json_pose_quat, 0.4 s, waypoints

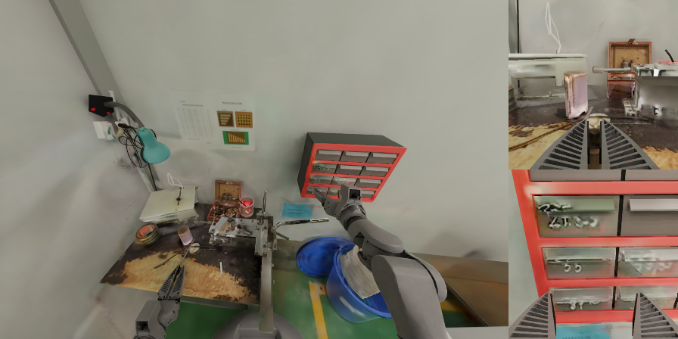R 550 -309 319, 94 -13 -31, -13 -99 0, 99. L 339 340 61, 99 1 -16, 1 -100 0, 14. Base. Camera 58 27 757, 84 0 -54, 0 -100 1
{"right": {"position": [0.550, -0.309, 0.319], "rotation": [0.038, 0.808, -0.055, 0.585], "gripper": 0.099}, "left": {"position": [0.339, 0.340, 0.061], "rotation": [0.005, -0.763, -0.003, -0.646], "gripper": 0.014}, "base": [0.000, 0.000, 0.000]}

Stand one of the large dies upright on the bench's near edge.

{"left": {"position": [0.342, 0.341, 0.048], "rotation": [0.005, -0.762, -0.003, -0.647], "gripper": 0.000}}
